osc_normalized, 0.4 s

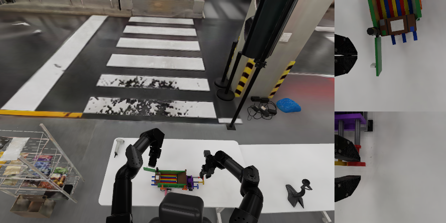R 459 -273 70, 0 1 -100, -3 -100 -1, 25. L 534 138 191, 3 17 -98, 21 96 18, 0. Camera -95 78 1398, 69 -4 -72, -2 -100 3

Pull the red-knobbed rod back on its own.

[-0.005, 0.028, 0.078, 0.000, 0.000, 0.000, 0.53, 0.001, -0.002, 0.001, 0.000, 0.000, 0.000, 1.00]
